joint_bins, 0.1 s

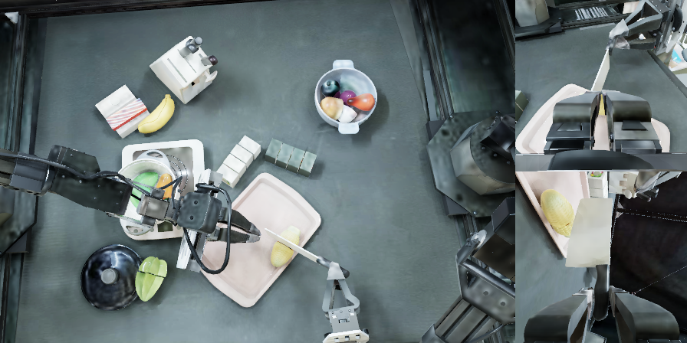R joints 50 44 -10 -46 118 44, -178 -152 102, 97 5 -24, 23 15 96, 15. L joints -10 12 37 14 -25 -10, -113 -28 118, -27 -87 -41, -95 30 -1, 0. Camera -213 -29 798, 29 -2 -96, -8 -100 -1

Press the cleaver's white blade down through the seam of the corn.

128 129 127 128 128 128 0 128 128 128 128 128 128 0
